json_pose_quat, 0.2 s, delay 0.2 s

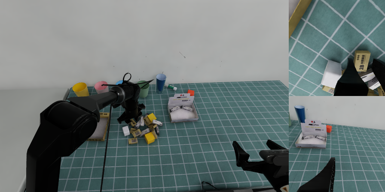R 177 -318 177, 93 -10 -35, -5 -99 15, 100. L 371 96 23, -1 1 -100, 61 -79 -1, 38. Camera 25 49 603, 66 -3 -75, -3 -100 1
{"right": {"position": [0.177, -0.318, 0.177], "rotation": [0.075, 0.821, 0.022, 0.565], "gripper": 0.100}, "left": {"position": [0.371, 0.096, 0.023], "rotation": [0.005, -0.947, -0.321, 0.004], "gripper": 0.038}}

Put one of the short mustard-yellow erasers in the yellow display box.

{"left": {"position": [0.369, 0.096, 0.017], "rotation": [0.001, -0.947, -0.320, 0.001]}}
